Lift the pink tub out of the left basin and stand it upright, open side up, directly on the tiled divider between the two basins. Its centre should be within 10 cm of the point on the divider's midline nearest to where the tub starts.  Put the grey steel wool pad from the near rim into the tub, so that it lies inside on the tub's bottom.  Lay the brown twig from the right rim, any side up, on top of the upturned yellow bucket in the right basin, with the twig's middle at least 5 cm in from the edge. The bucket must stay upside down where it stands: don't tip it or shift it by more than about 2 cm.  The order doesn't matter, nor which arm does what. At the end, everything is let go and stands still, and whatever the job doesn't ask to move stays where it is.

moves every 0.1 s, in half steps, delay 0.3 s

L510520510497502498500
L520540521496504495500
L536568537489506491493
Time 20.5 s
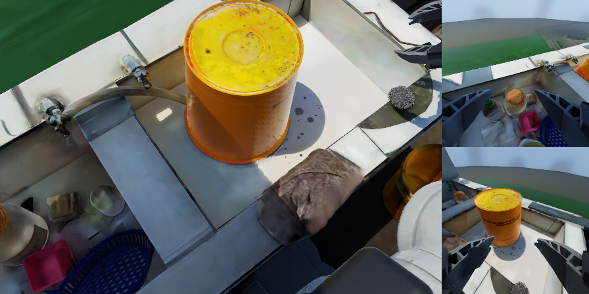C567 R584629361426557535541498591079e630612263 L372632262478560577596501527079e436621157

L547586547485506489493e484490512
L557600553481504489490e478488518
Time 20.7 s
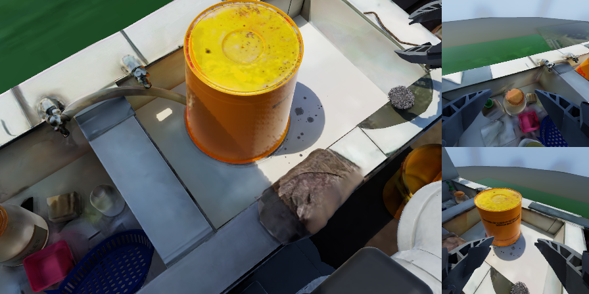C567 R584629361426557535541498591079e630612263 L373636264479561576597501526079e435621158

L557606553478504490494
L561608555478504490492
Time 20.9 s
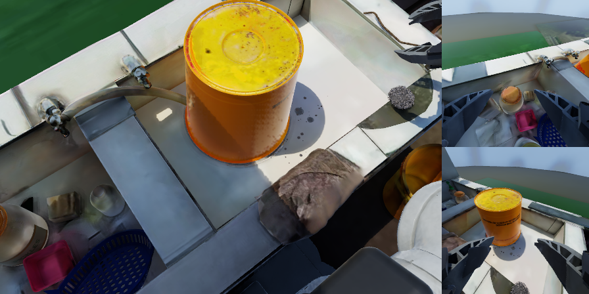C567 R584629361426557535541498591079e630612263 L377644269483566574597498524073e434621159

L558606556477500492494
L557610549475498491491e474508554
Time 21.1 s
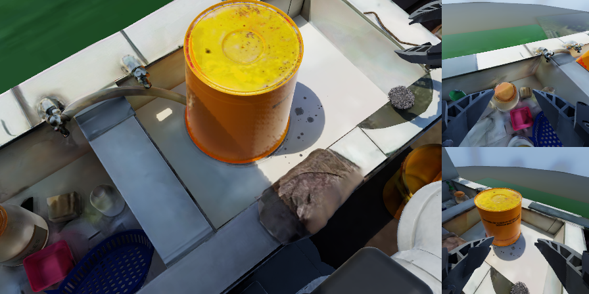C567 R584629361426557535541498591079e630612263 L381652272484570570597497524069e432621161

L555612541474498492494
L547620522469496494491
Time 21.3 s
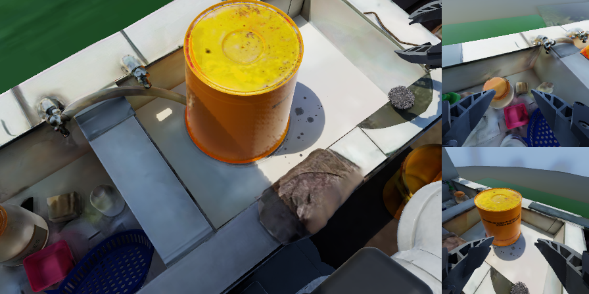C567 R584629361426557535541498591079e630612263 L388666279487577562597496525063e430623168

L549624512467496490493
L535618490463490493490
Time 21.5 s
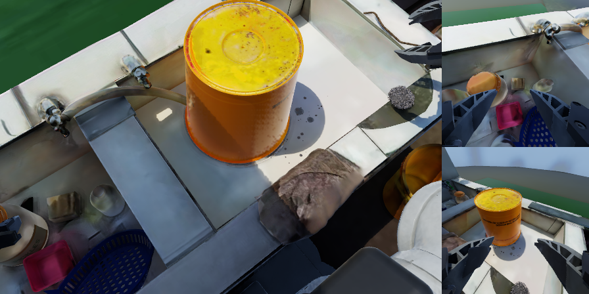C567 R584629361426557535541498591079e630612263 L393677283488583555596496527058e427624173

L528610475459486495493
L517590466460484498493
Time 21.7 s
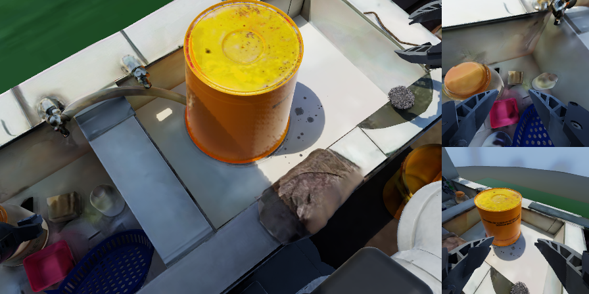C567 R584629361426557535541498591079e630612263 L398690284491589544595495530052e425624179

L507572463463482500500
L500550468472484500495
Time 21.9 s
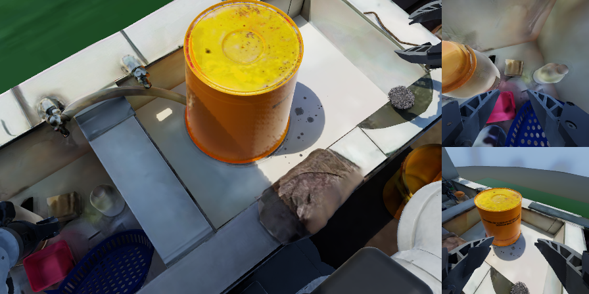C567 R584629361426557535541498591079e630612263 L401701282491595531593498536046e423624186

L501538473480488498500
L499520486491494500500
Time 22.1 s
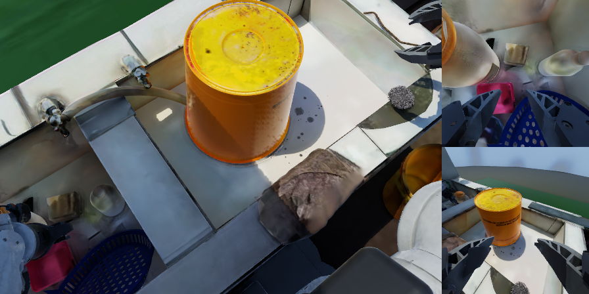C567 R584629361426557535541498591079e630612263 L402709277489598517590503543043e422624191

L500506496e493490505
Le494488503
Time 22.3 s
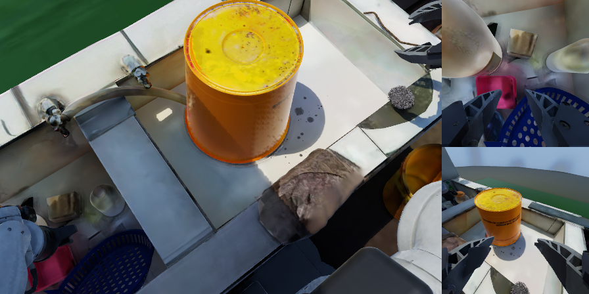C567 R584629361426557535541498591079e630612263 L402712275489599511589505546041e422625194

hold
hold
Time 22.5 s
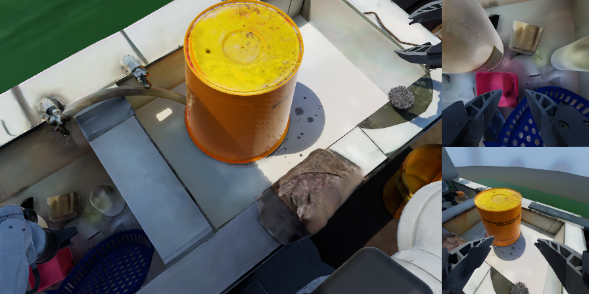C567 R584629361426557535541498591079e630612263 L402714274490599508588505547040e422624195

hold
L507518500498500503500
